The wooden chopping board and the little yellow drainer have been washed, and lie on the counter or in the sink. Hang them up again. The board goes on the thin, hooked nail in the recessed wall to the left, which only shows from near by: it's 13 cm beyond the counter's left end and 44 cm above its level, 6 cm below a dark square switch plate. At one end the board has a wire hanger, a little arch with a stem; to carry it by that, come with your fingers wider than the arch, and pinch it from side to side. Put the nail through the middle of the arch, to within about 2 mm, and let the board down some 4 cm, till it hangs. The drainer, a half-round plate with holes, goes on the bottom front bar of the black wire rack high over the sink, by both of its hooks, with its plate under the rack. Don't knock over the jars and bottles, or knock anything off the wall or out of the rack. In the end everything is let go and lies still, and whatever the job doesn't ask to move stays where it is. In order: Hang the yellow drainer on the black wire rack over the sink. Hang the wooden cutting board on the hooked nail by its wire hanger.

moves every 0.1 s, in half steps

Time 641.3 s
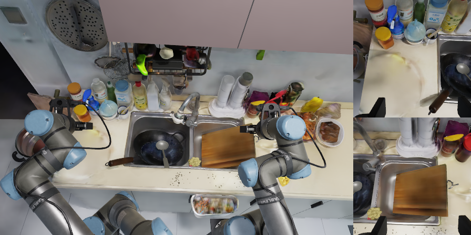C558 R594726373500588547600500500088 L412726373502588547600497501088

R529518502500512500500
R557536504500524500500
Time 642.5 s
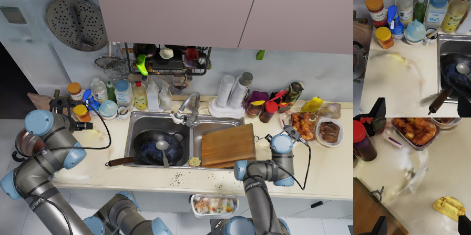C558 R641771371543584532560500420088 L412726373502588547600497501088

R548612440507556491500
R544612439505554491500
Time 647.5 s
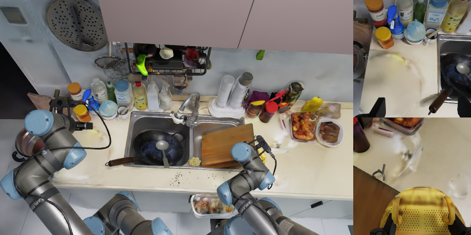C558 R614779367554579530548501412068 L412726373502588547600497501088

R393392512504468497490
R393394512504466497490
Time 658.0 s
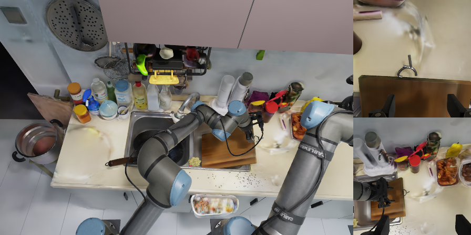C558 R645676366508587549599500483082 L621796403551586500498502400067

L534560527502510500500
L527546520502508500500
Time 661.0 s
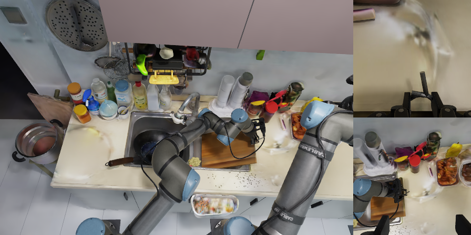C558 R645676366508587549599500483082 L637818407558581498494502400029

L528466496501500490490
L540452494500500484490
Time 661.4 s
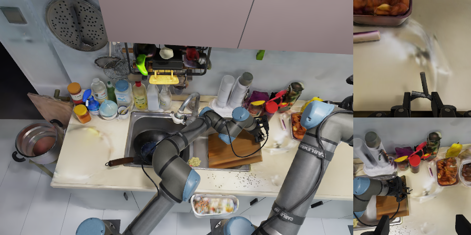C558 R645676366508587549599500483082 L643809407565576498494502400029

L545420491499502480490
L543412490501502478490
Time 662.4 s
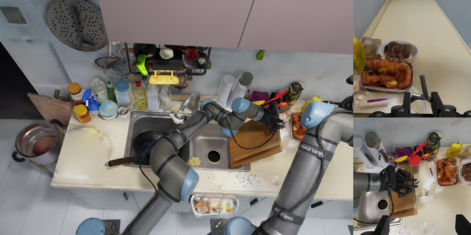C558 R645676366508587549599500483082 L653767405587549497495503400029

L487386494501500480490
L481390497499500480490
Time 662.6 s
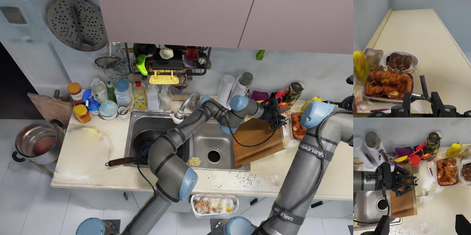C558 R645676366508587549599500483082 L652758405590544497495503400029

L475390496499498478490
L475390496500498476490
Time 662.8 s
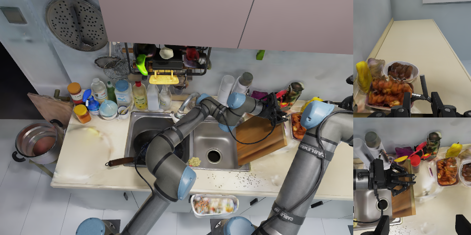C558 R645676366508587549599500483082 L650749405593538498496503400029

L475390492499482466490
L473390494498470456490
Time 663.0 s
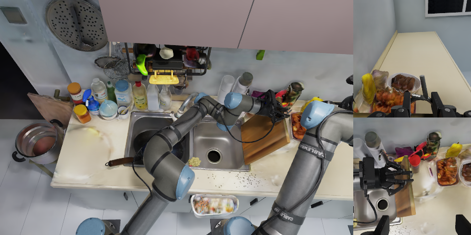C558 R645676366508587549599500483082 L647740405596527503502503400029

L462392489496458458490
L457394484501460465490
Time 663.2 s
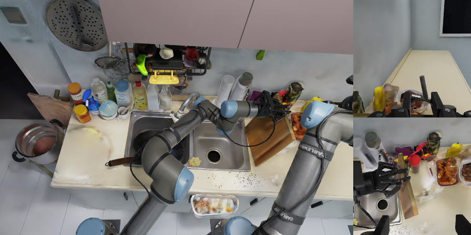C558 R645676366508587549599500483082 L644731404598515515516500401029

L438404479503460477490
L426410477505464481490
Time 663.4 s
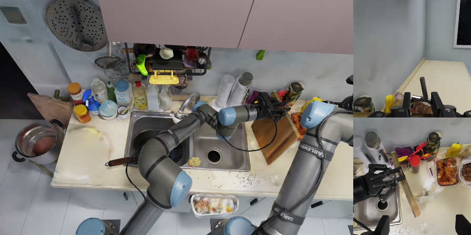C558 R645676366508587549599500483082 L639723403596508528528500404029

L409424471504466487490
L400428466504468489490
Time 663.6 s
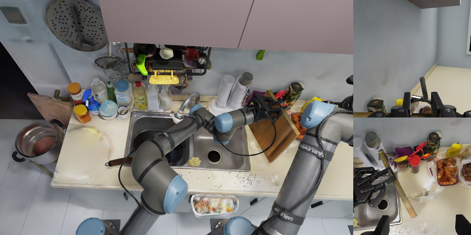C558 R645676366508587549599500483082 L630717401592504538538500407029

L389440462503468495490
L383444459502470498490
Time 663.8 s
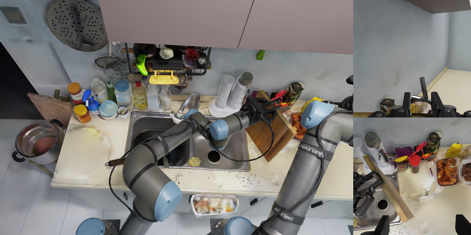C558 R645676366508587549599500483082 L620712398588503547547500412029

L378454455502472498490
L374456452502474498490
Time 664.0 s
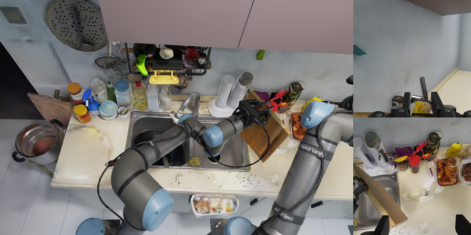C558 R645676366508587549599500483082 L609709394584503555555500416029

L372466452502474498490
L367470451500474500490
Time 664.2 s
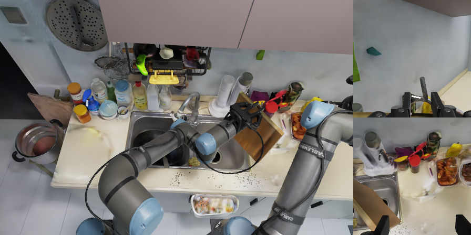C558 R645676366508587549599500483082 L597706390579503561561500421029

L365478451500474498490
L362482454500476498490
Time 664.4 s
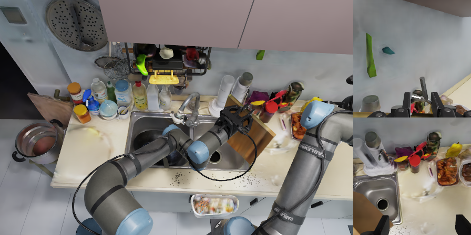C558 R645676366508587549599500483082 L585705386574503568568500426029

L358486458502474498490
L355488463502474500490
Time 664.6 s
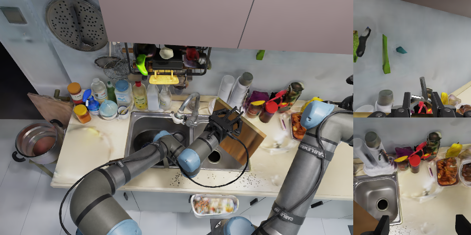C558 R645676366508587549599500483082 L573704382568502573573500432029

L379490471502476500490
L404490480502482500490
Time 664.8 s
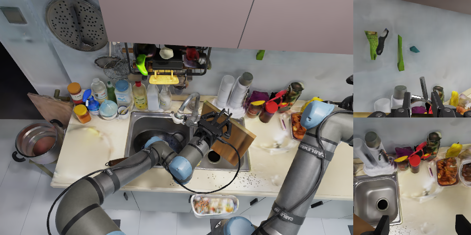C558 R645676366508587549599500483082 L562704380563502578578500437029

L452492491502490498490
L477496495
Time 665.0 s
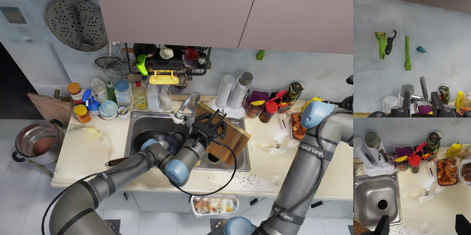C558 R645676366508587549599500483082 L558703379560502580580500440029

L498496498
hold
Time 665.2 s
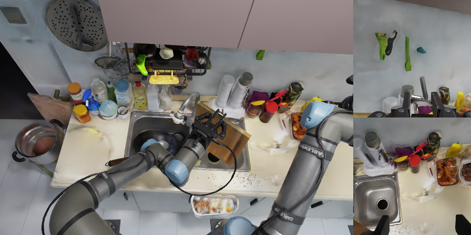C558 R645676366508587549599500483082 L557703379560502580580500440029

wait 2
L473496494500494500490
L444496490498486500490
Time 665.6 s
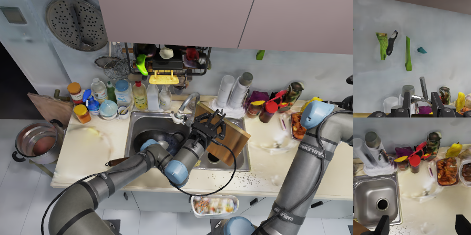C558 R645676366508587549599500483082 L555703379559502581581500441029

L393492485498474500490
L362490484498468500490
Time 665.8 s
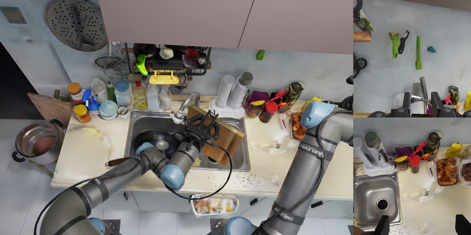C558 R645676366508587549599500483082 L545702378552502586586500448029

L340488485500464502490
L341490491500466502490
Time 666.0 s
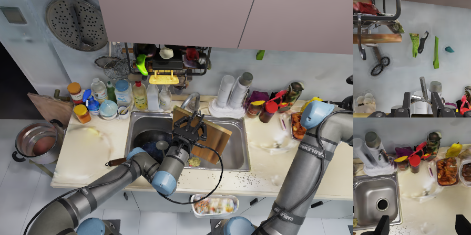C558 R645676366508587549599500483082 L531701376542503591591500458029

L341492505500468500490
L343494515500468500490
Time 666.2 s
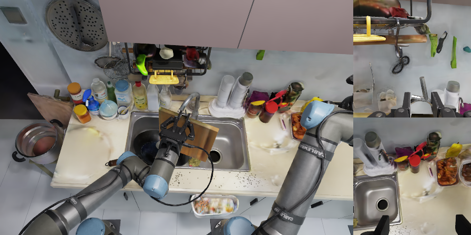C558 R645676366508587549599500483082 L517701377533503595595500467029

L342496527500468500490
L345496533500470500490
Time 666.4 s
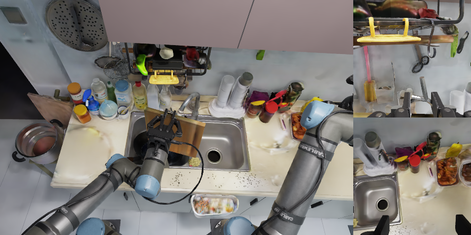C558 R645676366508587549599500483082 L503700379523503597597500477029

L347498545500472500490
L349498548500474500490
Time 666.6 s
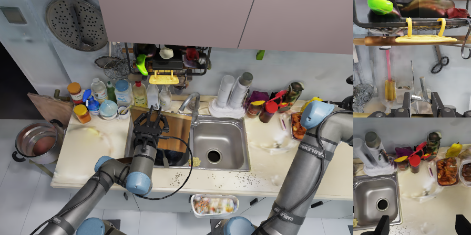C558 R645676366508587549599500483082 L489700383514503599599500486029

L352500554500478500490
L353500556500482500490
